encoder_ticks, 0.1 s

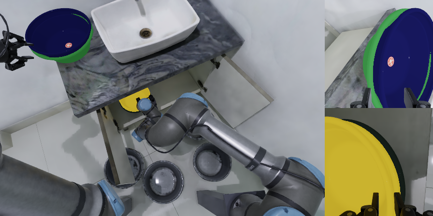R joints -46 -189 -55 -4 83 110, 673 116 -465, 34 14 -93, -86 -36 -37, 23. L joints -50 -112 -102 -35 53 -32, 690 498 176, 62 -26 -74, 67 -31 68, 47. Camera 155 4 752, 38 -4 -93, -9 -100 0
1528,-104,1418,2003,2994,3297,23,1475,776,882,1651,2651,1678,47

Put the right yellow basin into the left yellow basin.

1530,-92,1403,2006,2992,3298,34,1475,776,882,1651,2651,1678,48
